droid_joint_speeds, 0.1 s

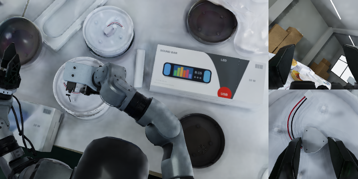R joints -101 6 50 33 22 61 54, 246 183 170, -8 55 -83, 99 10 -2, 36. L joints 0 37 50 4 -90 28 -48, 251 351 281, 84 -15 53, -49 -62 61, 69. Camera 105 -11 978, 20 6 -98, 30 -96 0

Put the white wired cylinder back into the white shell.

[0.00, 0.04, 0.01, -0.01, -0.02, 0.03, -0.04, 0.71, 0.00, 0.00, 0.00, 0.00, 0.00, 0.00, 0.00, 0.14]
